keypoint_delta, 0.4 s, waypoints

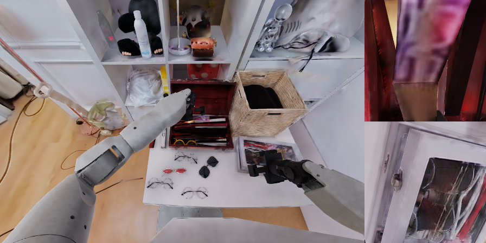R 362 627 166, 2 94 34, -14 -33 93, 80. L 20 686 450, -1 99 10, 6 10 -99, 12. Base. Head 0 58. Camera 804, 0 85 53, 100 0 0

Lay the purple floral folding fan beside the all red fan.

R500499500500500504502502496 L501498486499499517505501493 B500500500 E500500
